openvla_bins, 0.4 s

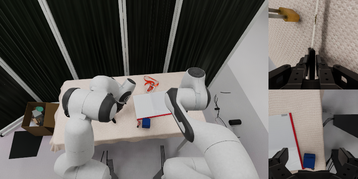R 265 108 943, 2 55 84, 0 84 -55, 85. L -166 192 1217, -46 75 48, 63 -10 77, 13. Camera 1156, 0 -56 -83

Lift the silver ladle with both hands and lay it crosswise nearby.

128 128 128 128 128 128 255 128 122 119 128 128 128 0
